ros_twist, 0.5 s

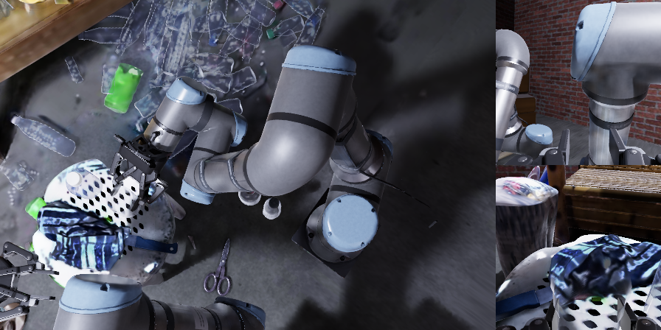R 440 22 487, 0 86 -50, 100 0 0, 56. L 372 215 789, -84 -53 8, -53 85 5, 40. Camera 91 15 1844, 12 -17 -98, -80 -60 0

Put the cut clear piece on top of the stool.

right_twist: {linear: {x: -0.001, y: 0.001, z: 0.002}, angular: {x: 0.01, y: 0.01, z: 0.00}}
right_gripper: {position: 0.072}
left_twist: {linear: {x: 0.000, y: 0.000, z: 0.000}, angular: {x: 0.00, y: 0.00, z: 0.00}}
left_gripper: {position: 0.040}
